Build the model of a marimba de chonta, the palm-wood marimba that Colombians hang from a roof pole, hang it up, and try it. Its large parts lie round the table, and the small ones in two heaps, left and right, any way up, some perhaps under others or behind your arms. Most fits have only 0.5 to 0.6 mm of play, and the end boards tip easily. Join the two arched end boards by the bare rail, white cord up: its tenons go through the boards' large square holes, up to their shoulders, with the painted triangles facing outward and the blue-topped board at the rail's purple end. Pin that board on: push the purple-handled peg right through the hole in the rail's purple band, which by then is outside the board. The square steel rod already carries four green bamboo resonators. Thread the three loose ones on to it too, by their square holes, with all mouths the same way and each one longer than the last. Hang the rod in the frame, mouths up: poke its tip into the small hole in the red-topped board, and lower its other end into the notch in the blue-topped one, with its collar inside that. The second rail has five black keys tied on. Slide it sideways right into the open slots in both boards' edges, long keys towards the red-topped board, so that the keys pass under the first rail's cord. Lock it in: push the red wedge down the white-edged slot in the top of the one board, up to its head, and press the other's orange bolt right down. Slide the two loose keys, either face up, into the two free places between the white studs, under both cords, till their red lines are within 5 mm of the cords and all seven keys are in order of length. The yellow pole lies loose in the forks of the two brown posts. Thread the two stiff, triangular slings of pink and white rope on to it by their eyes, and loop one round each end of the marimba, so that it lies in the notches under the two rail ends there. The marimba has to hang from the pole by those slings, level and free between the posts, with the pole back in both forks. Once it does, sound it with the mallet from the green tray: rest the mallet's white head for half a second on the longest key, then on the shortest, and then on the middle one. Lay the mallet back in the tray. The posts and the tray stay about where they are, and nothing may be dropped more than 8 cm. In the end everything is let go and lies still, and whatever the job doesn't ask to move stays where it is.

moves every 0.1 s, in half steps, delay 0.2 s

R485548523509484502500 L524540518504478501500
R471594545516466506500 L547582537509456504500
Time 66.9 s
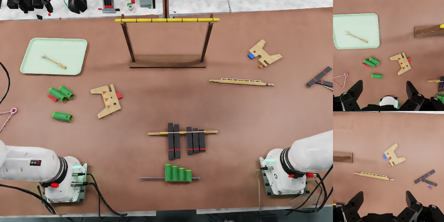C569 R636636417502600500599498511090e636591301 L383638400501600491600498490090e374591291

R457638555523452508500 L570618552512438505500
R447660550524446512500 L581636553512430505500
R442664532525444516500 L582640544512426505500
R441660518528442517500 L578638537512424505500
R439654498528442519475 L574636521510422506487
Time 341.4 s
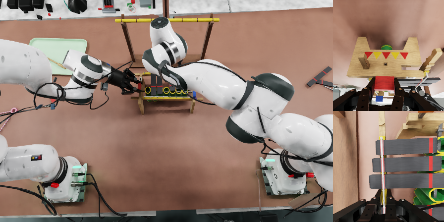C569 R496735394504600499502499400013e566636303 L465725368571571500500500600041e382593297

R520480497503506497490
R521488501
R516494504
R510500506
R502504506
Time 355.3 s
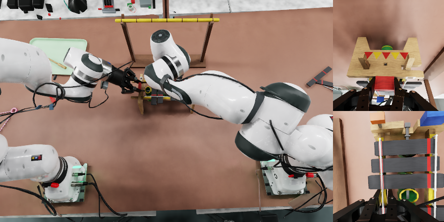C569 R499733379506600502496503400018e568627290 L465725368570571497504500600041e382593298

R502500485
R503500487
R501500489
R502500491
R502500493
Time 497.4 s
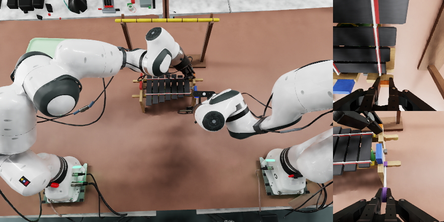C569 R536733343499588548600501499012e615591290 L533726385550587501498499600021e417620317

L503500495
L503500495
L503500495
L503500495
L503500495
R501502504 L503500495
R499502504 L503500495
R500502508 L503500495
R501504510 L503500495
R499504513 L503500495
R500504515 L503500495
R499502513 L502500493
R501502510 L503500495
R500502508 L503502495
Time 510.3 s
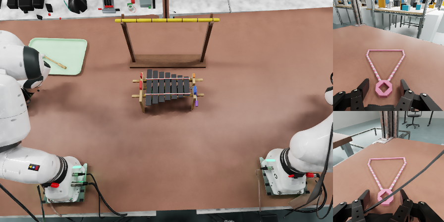C569 R749757318546556431416501446067e661619337 L279757349431549446437499578068e374626338

R498502499498500501460 L502500501497498497460
R498502499498500501460 L500498500498500499460
R499502498498500501460 L499498498498500501460
R499500498498500501460 L499498498498500501460
R502498499498500501463 L502500499498500501466
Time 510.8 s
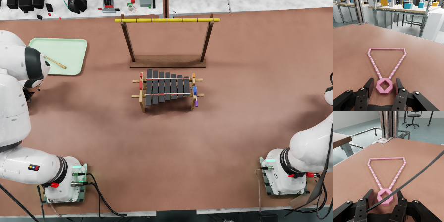C569 R749758318545556431416501446038e661619337 L279758349433549445436500577035e374626338

R502498499500500500466 L502500499498500501466
R502498499500500500466 L502500499500500500466
R500498500500500500466
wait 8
R500462500 L502464499
R500428500 L500428500
R486394508501498502490 L514392507501500496490
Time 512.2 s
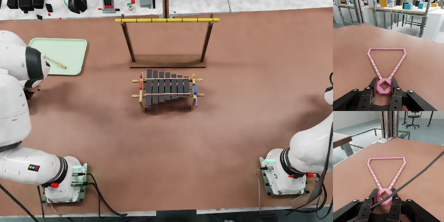C569 R749757318546556430416501446034e660617336 L279758349433549445436500577034e375625337

R467372517504496507490 L528368511504502491490
R417384537511492518490 L574376530510508475490
R374404555517488526490e441382367 L613392542514512461490
R342424566522486534490 L643408553517514454490
R329434571522484535490 L656418557517516450490
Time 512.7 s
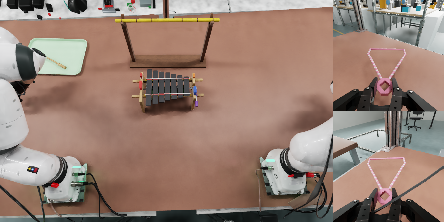C569 R746739325546559433418498443034e655607326 L285740356434553447439502579034e376614328

R329440573521482538490 L657424559517516450490
R336442574521482538490 L651426561517516450490
R342440574520482536490 L645426562518516452490
R348440572522482535490 L642426565518518452490
R350440572522482534490 L641422568518518454490
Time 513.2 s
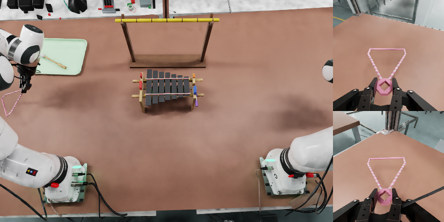C569 R716729342536576446427487433034e647593306 L315727371450577460449511585034e375599310

R350440574520482534490 L638420573517518454490
R352438573520482534490 L634416575517516456490
R354438575520482534490 L633416578517516456490
R359436577519482532490 L632418580518516458490
R362434581519484532490 L632418580518518458490
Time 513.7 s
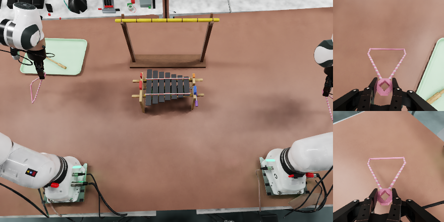C569 R684719360520590462441480422034e643589292 L346715387476594475464515592034e374594300

R363434583519484530490 L630418581518518458490
R365434584519484530490 L630416581516516458490
R366434586519482530490 L628416581516516458490
R366434586517482531490 L628416583516516458490
R366434586517484531490 L625420586516516458490
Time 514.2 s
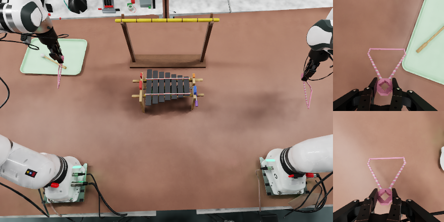C569 R659710376504597475454480414034e641588287 L372704401500599486477514596034e376593298

R368436586517484531490 L624426591516516460490
R368438587517484531490 L618432592515516463490
R369442589516484529490 L616438591515516463490
R370446593516484529490 L604444586514514467490
R369450598516482529490 L593448583513514470490
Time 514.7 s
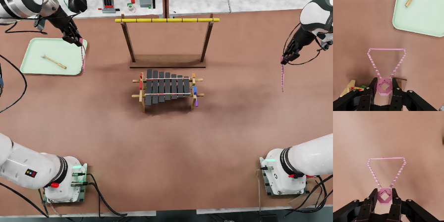C569 R631699392484598487469483406034e639588289 L400690415528596495491508599034e378595302

R370452602516482529490 L576452575511512472490
R371454605516484529490 L564454570510510475490
R375456604516484527490 L549462559507506479490
R379458603515486525490 L541468551506506484490
R387462595513486524490 L537474538506504490490
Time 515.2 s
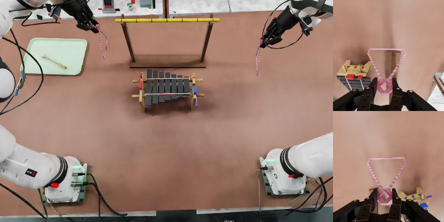C569 R603688408463593495485489402034e635589296 L419682425546589498500502600034e381598308

R395466588512488522490 L535480530504502493490
R409470578510488520490 L535484522
R419472570509490518490 L534488520
R433478558506492515490 L520490520
R442482547505494511490 L506490521
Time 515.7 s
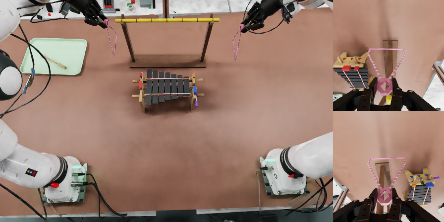C569 R582681422449586500495497400034e630592305 L429680428551586498503500600034e383600311

R447488535502496508490 L494490522501494502490
R451492526 L489490522501492502490
R451496517 L489490520501492502490
R450498514 L488492518501492502490
R466500511 L488494518501494502490
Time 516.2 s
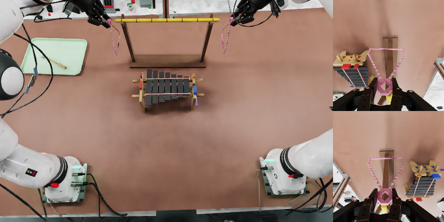C569 R571678427444583500499500400034e627595310 L431680428551586498504500600034e383601312

R481500513498506499490 L489496513
R496500516498508499490 L490500509
R500500516498510499490 L493502504
R502500516496510499490 L496502501
R502500516496510499490
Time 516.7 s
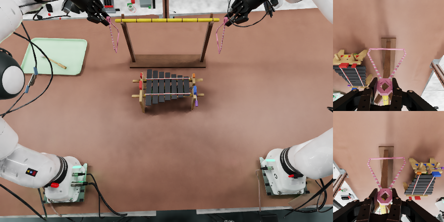C569 R567678427444583499502500400034e625595312 L430678431551586499501500600034e383601313

R502502514498508499490
R503502512
R504502507
hold
hold
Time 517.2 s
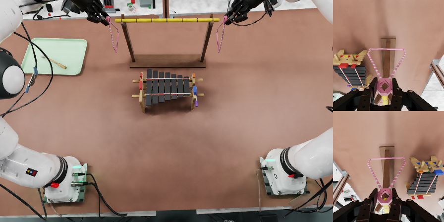C569 R567678429444583500498499400034e625596312 L430679431551586499501500600034e383601313

hold
hold
hold
hold
hold
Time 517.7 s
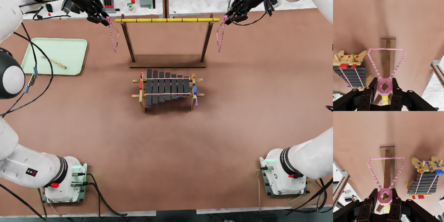C569 R567678429444583500497499400034e625596313 L430679431550587499501500600034e383601313

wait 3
R495500497 L508498498
R491500498 L514498498500498500490
R487500499 L518498499
R485500500 L518498499501498502490
R484500502 L518498499
R484500502 L520498499503498503490
R488500503 L516500498
R493502504 L512500497
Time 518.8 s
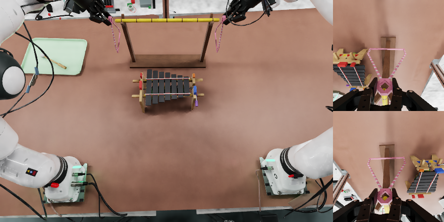C569 R564678429444583500498499400034e625596313 L433678431550587500500500600034e384601313

R495504503 L507500494
R497506503 L503500495
R497506503 L502500493
R497506503 L502500493
R499504502 L502500493
L500500494
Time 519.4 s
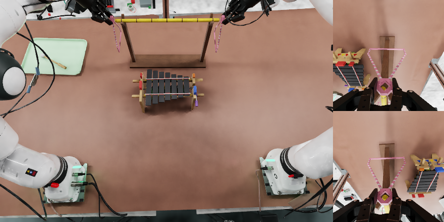C569 R563678429444583500498499400034e624596313 L434678431549587501500499600034e384601313

L498500494
L497502495
L497500495
L498500494
L499498496
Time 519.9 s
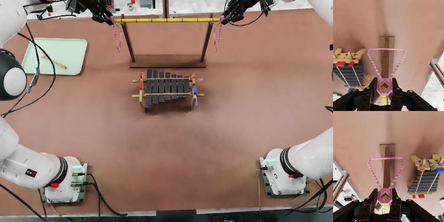C569 R563678429445583501498499400034e624596313 L435679431549587501500499600034e385601312

hold
hold
hold
hold
hold
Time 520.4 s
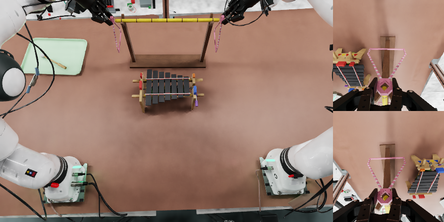C569 R563678429445583501497499400034e624596313 L434678431549587501500499600034e385601312

R498502499501500498490 L504502501
R493502498 L506502500
R493502498 L511502501
R496500499 L511502501
L509502502
L505502503
L503502503
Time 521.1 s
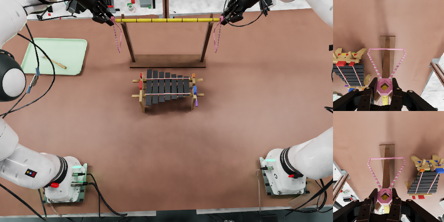C569 R562678429446584500498499400034e624596313 L436678430549587501500499600034e385601312

L503502503
L503502503
L503502503
L503502503
L503502503
